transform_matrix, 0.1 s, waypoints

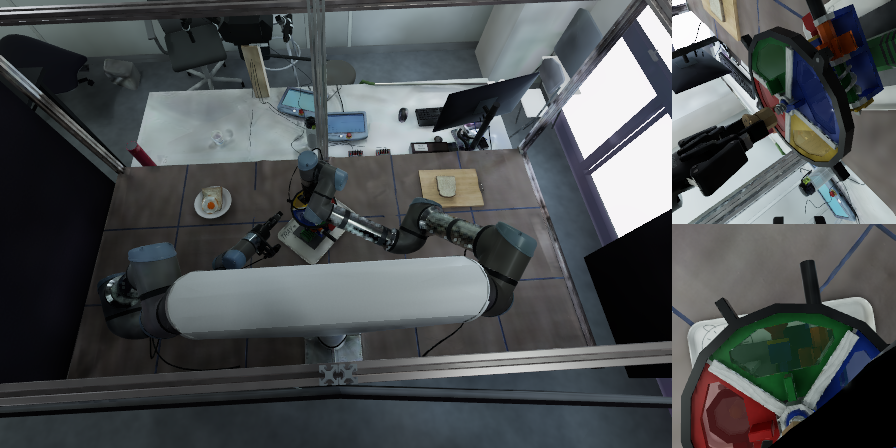R 552 52 314, 1 0 -100, -61 79 -1, 42. L 457 198 366, 78 -47 -41, -5 61 -79, 22. Camera -192 -6 1651, 42 -3 -91, -7 -100 0
right matrix: -0.790 -0.613 0.009 0.552 -0.613 0.790 0.000 0.052 -0.007 -0.006 -1.000 0.314; gripper: 0.042
left matrix: -0.622 -0.053 0.781 0.457 -0.641 0.607 -0.469 0.198 -0.449 -0.793 -0.411 0.366; gripper: 0.022

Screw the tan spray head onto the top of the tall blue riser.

right matrix: -0.792 -0.611 -0.003 0.550 -0.611 0.792 -0.006 0.052 0.006 -0.003 -1.000 0.306; gripper: 0.003
left matrix: -0.622 -0.054 0.781 0.457 -0.641 0.608 -0.468 0.199 -0.450 -0.792 -0.413 0.365
